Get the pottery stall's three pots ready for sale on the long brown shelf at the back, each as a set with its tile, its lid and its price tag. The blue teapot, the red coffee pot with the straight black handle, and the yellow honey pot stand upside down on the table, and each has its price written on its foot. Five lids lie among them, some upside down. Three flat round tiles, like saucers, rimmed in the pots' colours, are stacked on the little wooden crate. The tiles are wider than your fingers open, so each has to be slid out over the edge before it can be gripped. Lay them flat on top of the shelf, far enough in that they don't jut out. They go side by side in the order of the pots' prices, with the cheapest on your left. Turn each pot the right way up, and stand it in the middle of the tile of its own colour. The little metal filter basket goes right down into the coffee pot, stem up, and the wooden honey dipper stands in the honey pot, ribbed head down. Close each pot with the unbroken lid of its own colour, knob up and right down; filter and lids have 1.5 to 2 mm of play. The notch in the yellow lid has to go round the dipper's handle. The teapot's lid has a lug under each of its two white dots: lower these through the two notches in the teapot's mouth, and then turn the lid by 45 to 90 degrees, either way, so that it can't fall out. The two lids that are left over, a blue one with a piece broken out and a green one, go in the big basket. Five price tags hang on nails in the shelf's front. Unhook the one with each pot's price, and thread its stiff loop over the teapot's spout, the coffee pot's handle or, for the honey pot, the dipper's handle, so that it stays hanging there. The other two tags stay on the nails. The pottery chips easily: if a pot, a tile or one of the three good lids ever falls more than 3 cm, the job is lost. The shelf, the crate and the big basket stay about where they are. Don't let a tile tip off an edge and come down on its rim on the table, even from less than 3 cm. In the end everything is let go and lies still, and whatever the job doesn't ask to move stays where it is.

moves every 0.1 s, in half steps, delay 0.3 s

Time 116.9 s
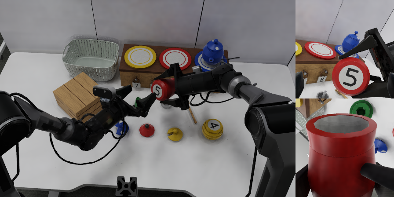C552 R503675403426559532522566428070 L493668395563511577573458446099

L482512498
L492516497496498504500
L494518497496500504500
L494516499496500504500
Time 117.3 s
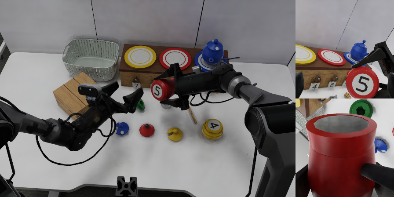C552 R503675403426559532522566428070 L487666395560509580575458449099

L494516499496500504500
R512500517513500489490 L496514498
R523502536526502479490 L498512498
R536502561545506466490 L500508498
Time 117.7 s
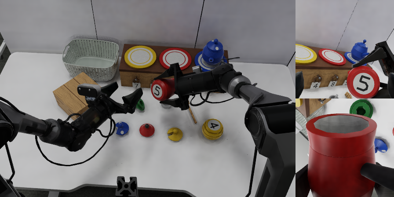C552 R503675403426559532521566428070 L486666395559510580575458449099

R546500578558508456490 L500506500
R546494586565510448490 L500504500
R545490588567510441490 L500504500
R540486585566512437490 L500504500
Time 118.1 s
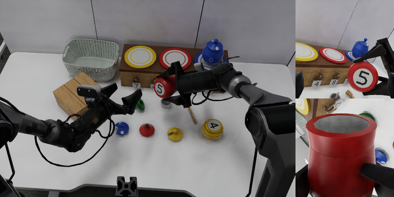C552 R506676408432561540527572436070 L486667395559511580575458450099

R538482581566512435490
R535480577566514433490
R535482573562516430490
R535490569557516426490
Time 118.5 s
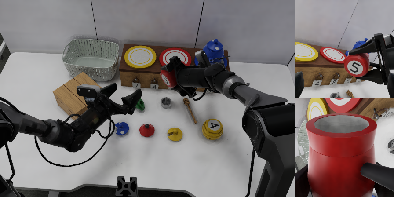C552 R511676420456560567550578463070 L486667395559511580576458450099

R534494565553518425490
R531494567549516423490
R527488570549516421490
R521488570545514423490
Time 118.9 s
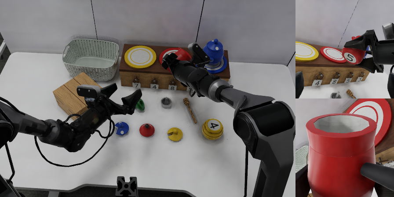C552 R514676430481549585574564480070 L486667395559511580576458450099

R517490571541514426490
R513496569538510430490
R510498567534508434490
R511496557529508445490
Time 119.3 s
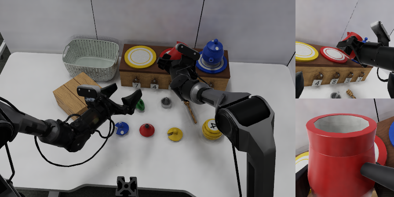C552 R517679439500536593591539485070 L486667395559511580576458450099

R512494547524506456490
R511486529519504470490
R508478517514504481490
R507474509513502487490
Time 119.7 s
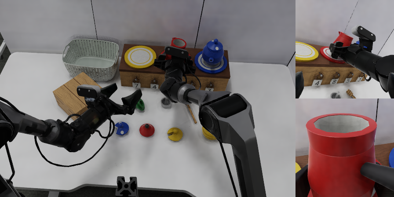C552 R518685449511523597598512486070 L486667395559511580576458450099

R507472509513502489490
R509476507511504491490
R509476507511504491490
R507480505509502493490
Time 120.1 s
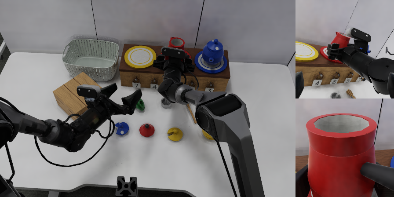C552 R518686451513520597599505486070 L486667395559511580576458450099

R504488504508500495490
R500496502
hold
hold
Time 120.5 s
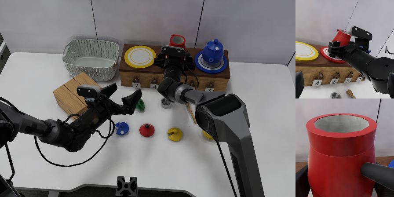C552 R519683452514514598599502485070 L486667395559511580576458450099

hold
hold
hold
R502508504
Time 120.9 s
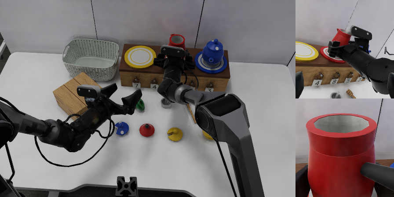C552 R519683452514514598599501486070 L486667395559511580576458450099

R503514510
R503520514498500498490
R505518516
R507516513
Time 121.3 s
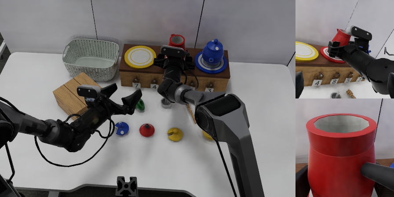C552 R519683452514514598599502486070 L486667395559511580576458450099

R505512512
R503514508
R501516506
R500512504
